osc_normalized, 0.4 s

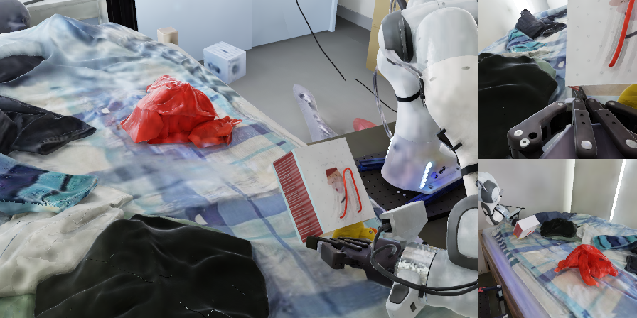R 506 333 66, 49 -85 -20, -83 -39 -39, 1. Camera 921 942 735, -33 -76 -56, -92 40 1

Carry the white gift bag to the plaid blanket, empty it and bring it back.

[0.000, 0.002, -0.002, -0.011, -0.001, -0.001, 0.99]
